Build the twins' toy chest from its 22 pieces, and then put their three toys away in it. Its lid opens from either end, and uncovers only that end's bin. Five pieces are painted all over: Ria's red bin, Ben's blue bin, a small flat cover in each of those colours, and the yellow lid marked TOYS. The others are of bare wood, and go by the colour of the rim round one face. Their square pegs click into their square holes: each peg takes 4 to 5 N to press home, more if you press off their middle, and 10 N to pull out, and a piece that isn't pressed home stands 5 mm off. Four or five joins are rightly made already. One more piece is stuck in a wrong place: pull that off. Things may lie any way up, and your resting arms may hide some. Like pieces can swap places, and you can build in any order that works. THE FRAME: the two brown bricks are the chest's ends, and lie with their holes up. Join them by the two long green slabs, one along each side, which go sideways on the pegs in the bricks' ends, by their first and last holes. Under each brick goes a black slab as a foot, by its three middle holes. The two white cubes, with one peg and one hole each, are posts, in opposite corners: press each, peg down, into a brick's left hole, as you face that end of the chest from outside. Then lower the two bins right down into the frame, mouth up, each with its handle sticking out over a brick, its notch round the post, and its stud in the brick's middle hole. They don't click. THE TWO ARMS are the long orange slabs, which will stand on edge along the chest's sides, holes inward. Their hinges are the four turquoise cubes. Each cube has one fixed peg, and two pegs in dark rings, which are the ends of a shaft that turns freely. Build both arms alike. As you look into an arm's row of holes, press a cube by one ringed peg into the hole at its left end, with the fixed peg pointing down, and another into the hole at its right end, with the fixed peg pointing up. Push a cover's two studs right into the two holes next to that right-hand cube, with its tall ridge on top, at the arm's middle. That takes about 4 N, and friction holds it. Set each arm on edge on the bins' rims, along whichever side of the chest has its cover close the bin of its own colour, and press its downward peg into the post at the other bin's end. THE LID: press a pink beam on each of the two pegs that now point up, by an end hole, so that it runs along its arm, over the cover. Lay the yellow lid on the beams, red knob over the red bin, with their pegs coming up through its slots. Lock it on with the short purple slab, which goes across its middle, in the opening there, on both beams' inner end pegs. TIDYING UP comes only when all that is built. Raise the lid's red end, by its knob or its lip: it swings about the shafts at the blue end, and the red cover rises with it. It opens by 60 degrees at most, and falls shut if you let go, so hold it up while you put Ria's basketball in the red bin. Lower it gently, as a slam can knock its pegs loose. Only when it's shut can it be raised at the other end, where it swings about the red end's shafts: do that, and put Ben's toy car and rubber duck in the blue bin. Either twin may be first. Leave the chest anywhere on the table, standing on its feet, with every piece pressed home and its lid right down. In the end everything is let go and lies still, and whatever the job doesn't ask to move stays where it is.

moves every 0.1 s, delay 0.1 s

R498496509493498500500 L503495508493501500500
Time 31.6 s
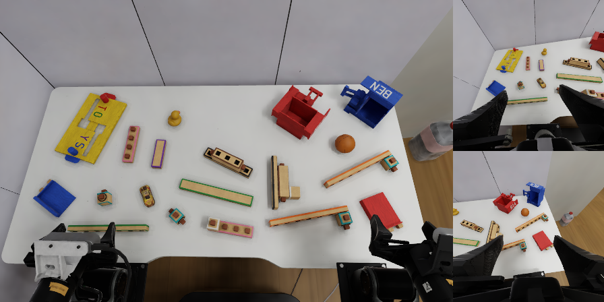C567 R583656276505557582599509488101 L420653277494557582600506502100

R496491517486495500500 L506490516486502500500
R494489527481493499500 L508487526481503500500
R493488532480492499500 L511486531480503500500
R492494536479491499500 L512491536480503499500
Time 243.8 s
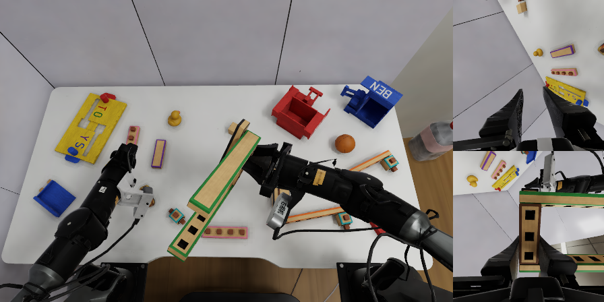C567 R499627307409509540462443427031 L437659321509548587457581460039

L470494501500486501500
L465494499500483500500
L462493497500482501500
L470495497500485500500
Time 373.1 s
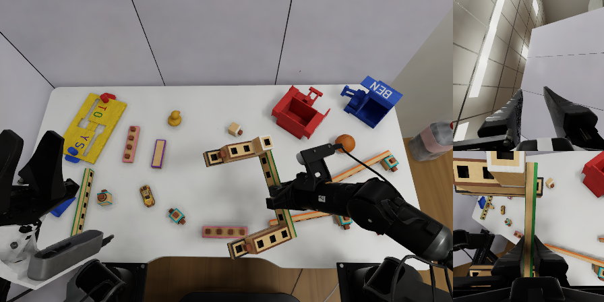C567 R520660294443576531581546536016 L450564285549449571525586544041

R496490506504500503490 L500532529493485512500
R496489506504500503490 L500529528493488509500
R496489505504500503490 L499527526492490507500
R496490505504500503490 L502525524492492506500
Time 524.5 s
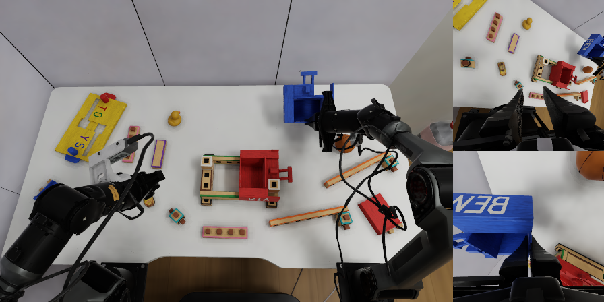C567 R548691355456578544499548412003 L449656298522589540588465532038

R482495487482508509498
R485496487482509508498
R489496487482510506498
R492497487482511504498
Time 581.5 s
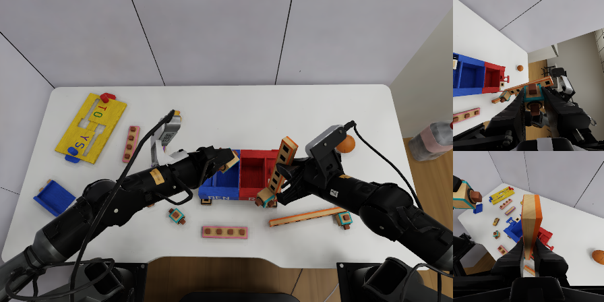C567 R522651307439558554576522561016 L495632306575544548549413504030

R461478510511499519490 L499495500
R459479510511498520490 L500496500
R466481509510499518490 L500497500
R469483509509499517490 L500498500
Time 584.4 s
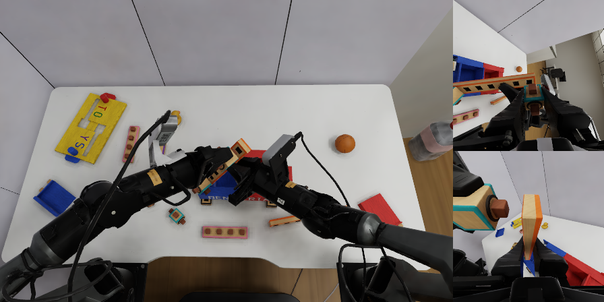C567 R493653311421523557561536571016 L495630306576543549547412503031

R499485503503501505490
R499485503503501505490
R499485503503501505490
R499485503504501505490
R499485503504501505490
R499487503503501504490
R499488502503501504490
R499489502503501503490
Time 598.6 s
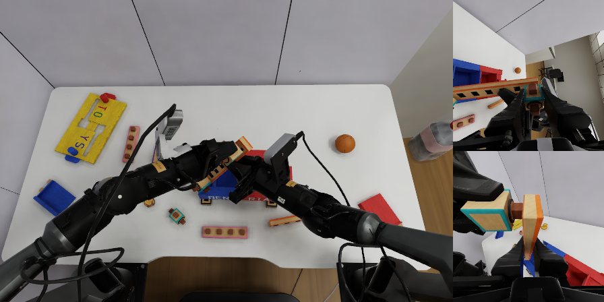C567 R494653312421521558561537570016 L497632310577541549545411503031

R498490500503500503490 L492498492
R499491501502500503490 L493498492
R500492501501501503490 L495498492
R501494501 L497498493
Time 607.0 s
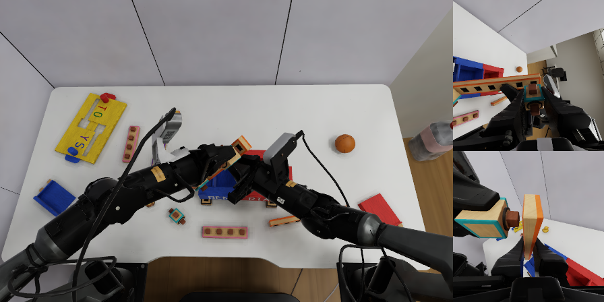C567 R493650311421518558560536571016 L496631307576543549548413502031

L500498501
L500498501
L500498501
L500498501
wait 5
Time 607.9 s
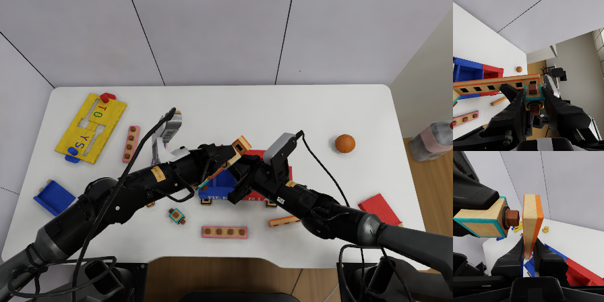C567 R493650311421518558560536571016 L496631307576543549548412502031

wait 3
L500500500
L501501499
hold
hold
L501502499
L502503500
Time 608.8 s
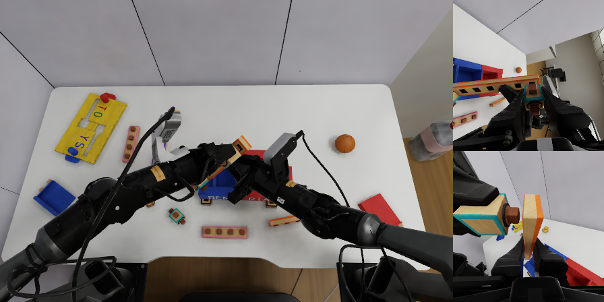C567 R493650311421518558560536571016 L496630308576542550548412502031

L502502501
L502502501
L502501501
L501500502
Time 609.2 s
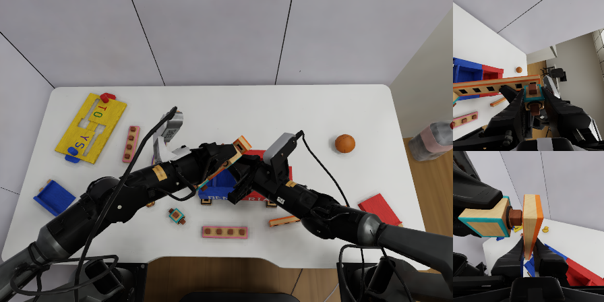C567 R493650311421518558560536571016 L496631308576543549548412502031

L501500502
L501500502
L502501502
L502501503
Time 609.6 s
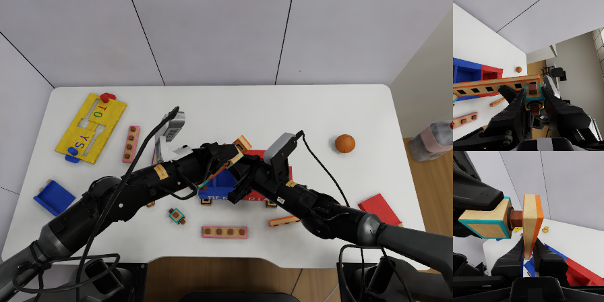C567 R493650312421518558561536571016 L497631308576543549548412502031

L501501502
L501500502
hold
hold
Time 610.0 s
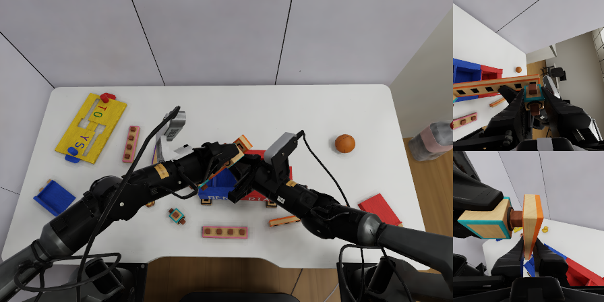C567 R493650312421518559561537570016 L498631308576543549548412501031

hold
L499501500
L498501499
L498500499
L498499498
L497499499
L497499499
L497498500
L496498500
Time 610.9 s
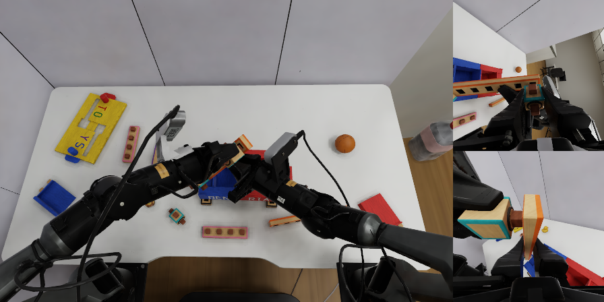C567 R493650312421518559561537570016 L498631308576543549548412503031

L496498501
L496497501
L497497501
L498496501
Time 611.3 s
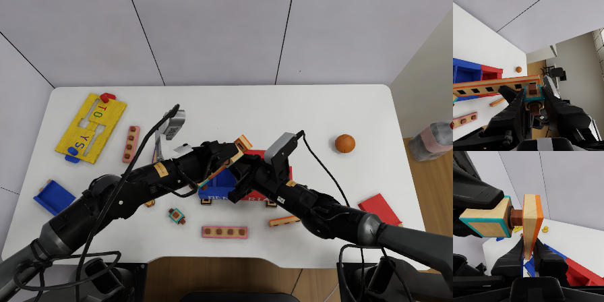C567 R493650312421518559561537570016 L497631309576543549548412502031

L498496500
L498497500
L498497501
L497497501
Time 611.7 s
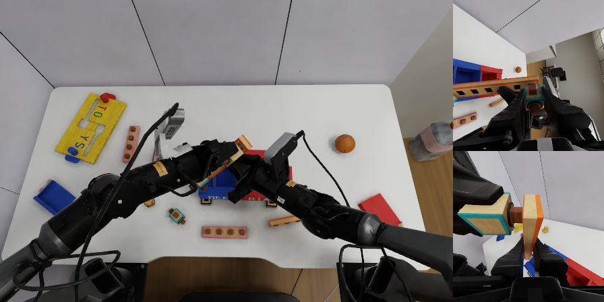C567 R493650312421518559561537571016 L497630309576543549548412502031

L498499501
L499500501
L500502501
L500503501
L501504501
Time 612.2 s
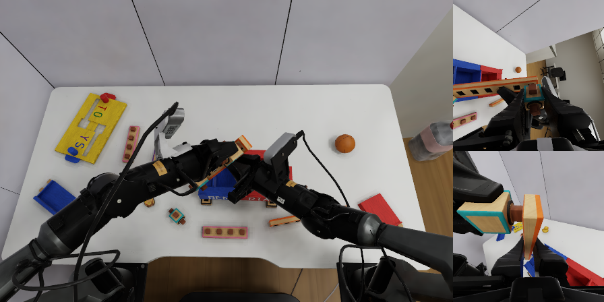C567 R493650312421518559561537571016 L497630309576543548548412502031

L501505501
L500505501
L499505501
L499505501
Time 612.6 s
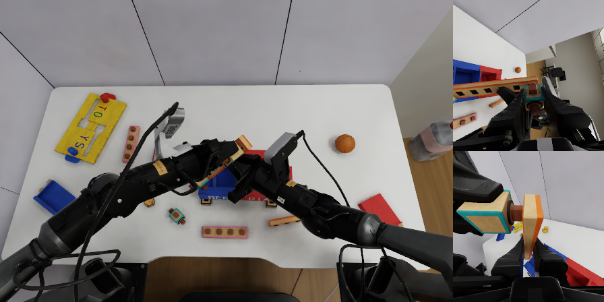C567 R493650312421518559561537571016 L497630309576542549548412502031

L499504501
L499504501
L499505501
L499505501
L499505501
L499505501
L499505501
L499504501
L499504501
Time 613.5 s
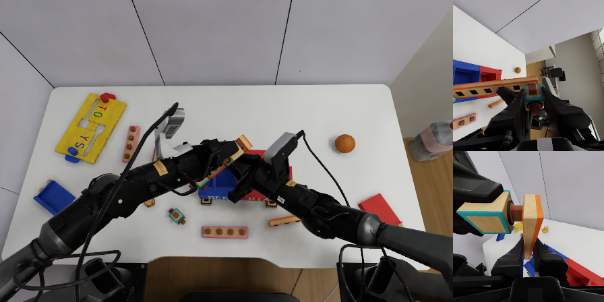C567 R493650312421518559561537570016 L497630309576542549547412502031

L500504500
L500504500
L499503500
L499503500
L500503500
L500503500
L499504500
L499503500
L500503500
L500503500
L500503500
L499503500
L500503500
L497501495
L495498492
L494498492
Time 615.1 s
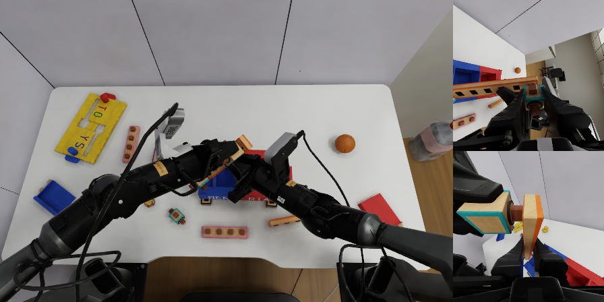C567 R493650312421518559561537571016 L497630309576542549547412502031

L494498493
R502500502 L495498492
R502500503 L496498492
R503500503 L497499493
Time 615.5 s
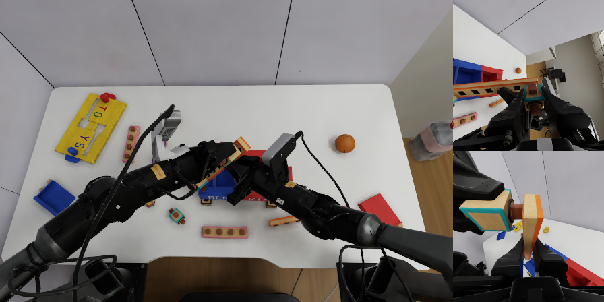C567 R492650311420518558560535572016 L496629308575542550547412503031

R503500504 L496500494
R503501504 L495502495
R503500504 L498502494
R503500504498502502490 L501501493
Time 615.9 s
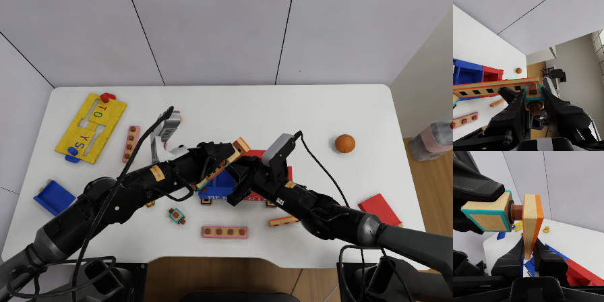C567 R492650311420518557560534573016 L496630308575542550548412502031

R503500504498502502490 L502501495
R504500504498502501490 L503501497
R504501505498502501490 L502501497
R503501504498502502490 L502501497
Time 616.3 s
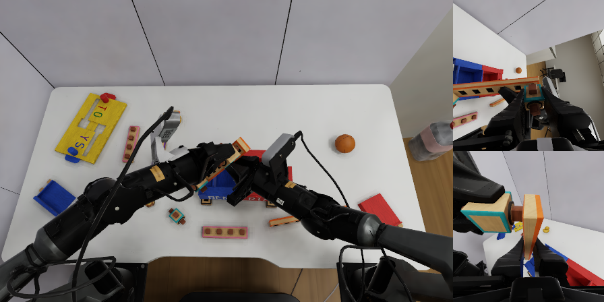C567 R492650311420518557560534573016 L496630308576542550547412502031

R503501504498502502490 L501501497
R503501504498502501490 L501501497
R503501504 L501501497
R503501504 L501501497
R503501504 L501501497
R503501504 L501501497
R503501504 L501501497
R503501504 L501501497
R503501504 L501501497
R503501503 L501501497
R502501503 L501501497
R502501502 L500501498
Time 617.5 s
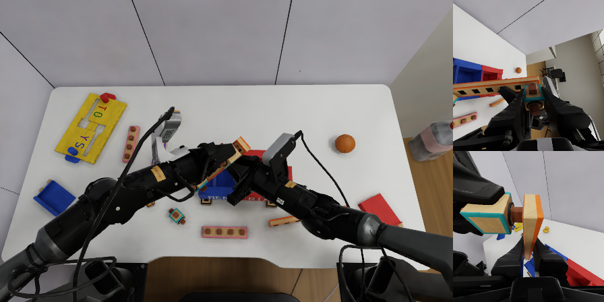C567 R492650311420518557560535572016 L496630308576542550547412502031

R502501502 L500501498
R502501502
R502501502
R502501502
R502501502
R502501502
R502501502
R502501502
R502501502
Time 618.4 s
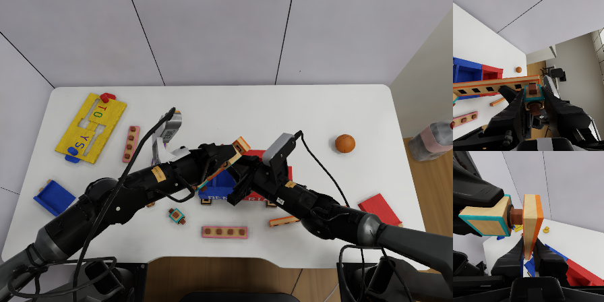C567 R492650311420518557560535572016 L496630307576542549548412502031

R501501502
hold
hold
hold
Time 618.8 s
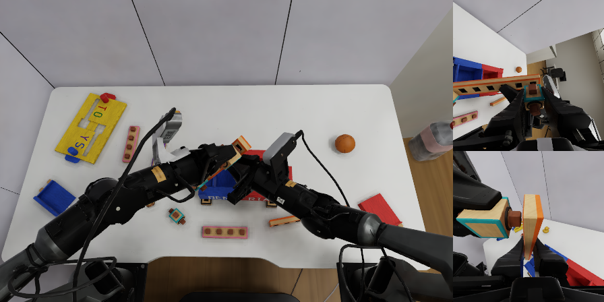C567 R493650311420518558560536572016 L496630307576543549548412502031

hold
L499499501
L498499501
L498499502
L499499502
L499498502
L498498502
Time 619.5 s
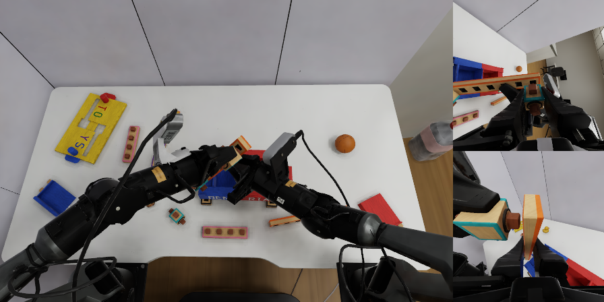C567 R493650311420518558560536572016 L496631307576543548549413501031

L499499502
L499499503
L499499503
L499499504
L500499504
L500499504
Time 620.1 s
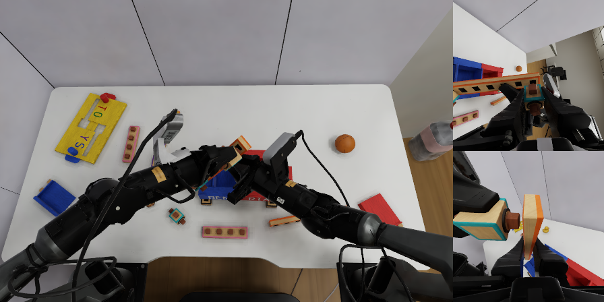C567 R493650311420518558560536572016 L497631307576543548548413501031

L501500505
L501500505
L501500506
L502499506
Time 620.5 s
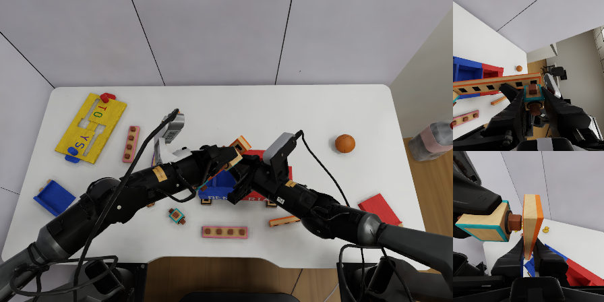C567 R493650311420518558560536572016 L497631307576543548549413501031

L501498506
L500497506
L500496506
L500496506
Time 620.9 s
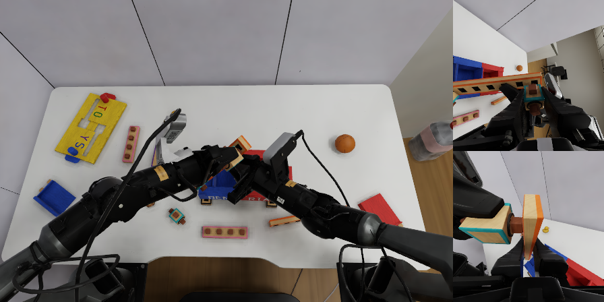C567 R493650311420518558560536571016 L497632307576544547549413502031

L499496506
L499496506
L499496506
L499496506
L499496505
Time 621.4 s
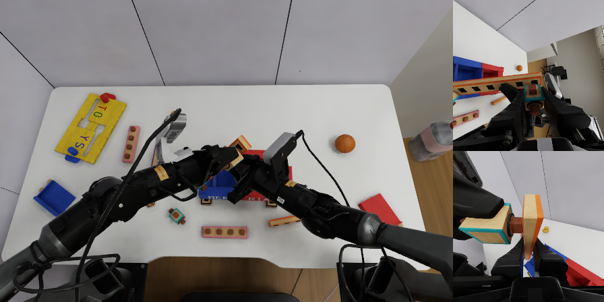C567 R493650312421518558560536571016 L497632307576544547549413502031

L499496505
L499496506
L499496506
L499496505
L499496505
L499496506
L499496506
L499496505
L499496505
L499496506
L499496506
L499496505
L499496505
L499496506
L499496506
L499496505
L498498498
L496499492502498499490
L495499493502498499490
L495497495502498499490
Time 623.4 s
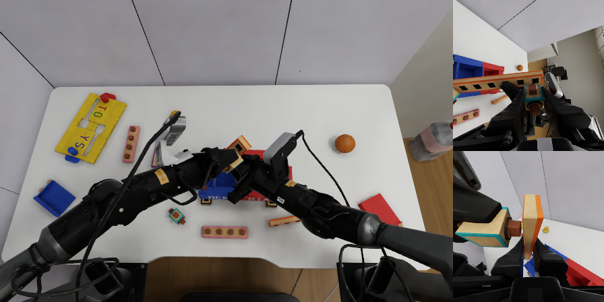C567 R493650312421518558560536571016 L497633306576544548549413502031

L495494498502498499490
L496494499
L497495501
L496492505
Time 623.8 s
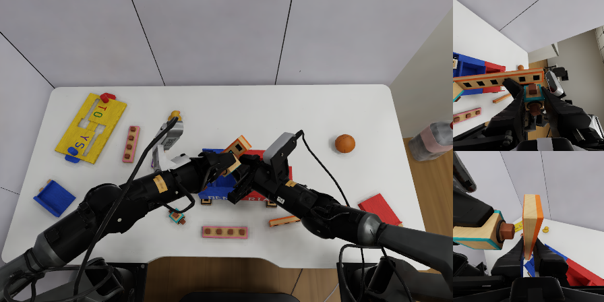C567 R493650312421518558560536571016 L496633304575545549550413502031

L493489510
L497489507
L501490503
L503494504
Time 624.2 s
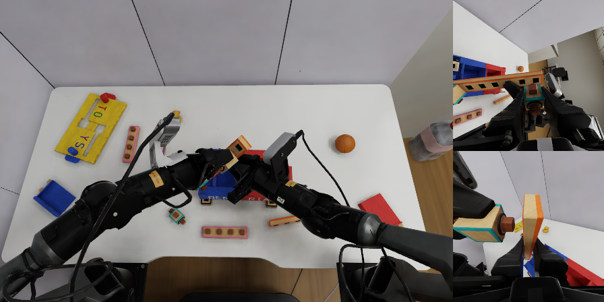C567 R493650312421518558560536571016 L495631306575544549550413502031

L503496506
L502495506
L502494505
L501494505
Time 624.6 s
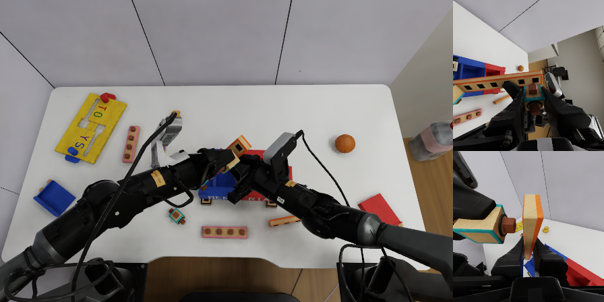C567 R493650312421518558560536571016 L495632306575545549550414501031

L501494505
L500495505
L500494504
L500494504
L500495504
L500495505
L500494505
L500495505
L500495504
L500495504
L500495504
L500495505
L500494505
L500495504
L500495504
L500495505
L500495505
L500495505
L500495504
L500495504
L500495504
L500495505
L500495505
L500496503
L500496503
L500496504
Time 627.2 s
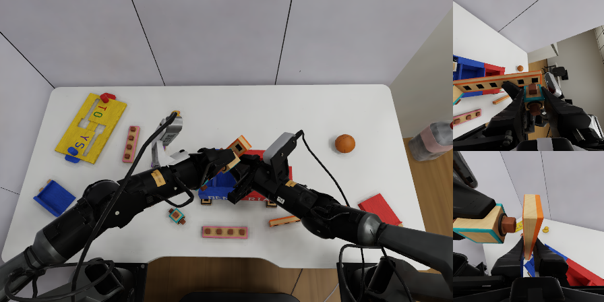C567 R493650312421518558560536571016 L496631306575544549550413501031

L499496504
L500497504
L500497503
L500496503
L499497504
L499497504
L500497503
L500497503
L500497503
L499497504
L499497504
L499497504
L500497503
L500497503
L500497503
L500497503
L500497503
L500497503
L500497503
L500497503
L499497504
L499497504
L499497504
L499499500
L498501498500499499490
L496497502
L495493506
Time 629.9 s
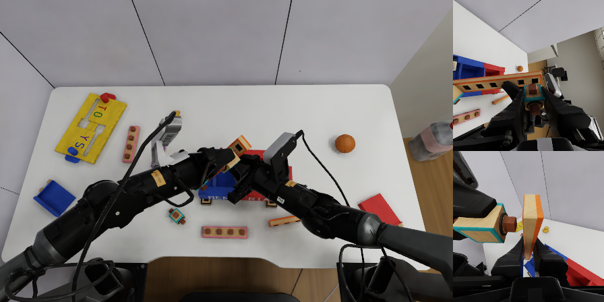C567 R493650312421518558560536571016 L496632306575544549549413503031

L498493505
L502493501
L503496502
L502497504
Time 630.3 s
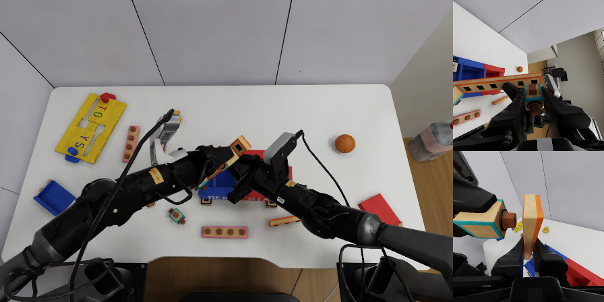C567 R493650312421518558560536571016 L495631307575544549549413503031

L502497505
L502497504
L501496503
L501496503
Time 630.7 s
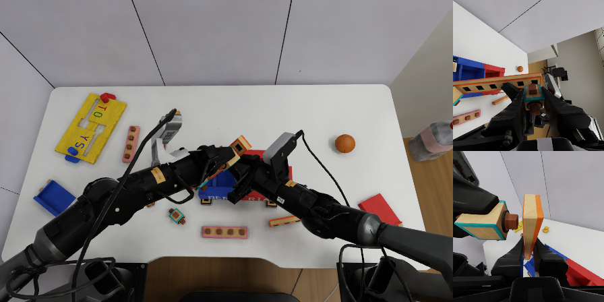C567 R493650312421518558560536571016 L496631307575544549550413502031

L501496503
L501496503
L500496503
L500496503
L500496503
L501496503
L501496502
L501496503
L500496503
L500496503
L500496503
L500496503
L500496503
L501497502
L500496502
L500496503
L500496503
L500497503
L500496503
L500496503
L500497503
L499498499
L497500495
L497500497
L496496501
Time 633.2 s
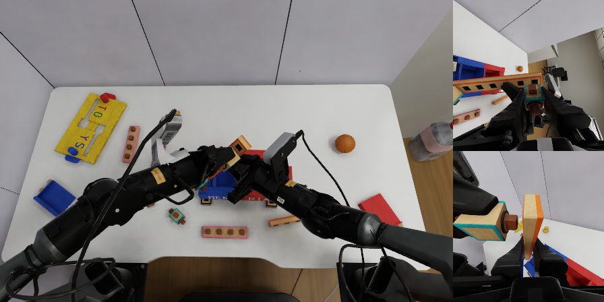C567 R493650312421518558560536571016 L495631306575544549549413503031

L496492505
L499492503
L502493500
L503496502
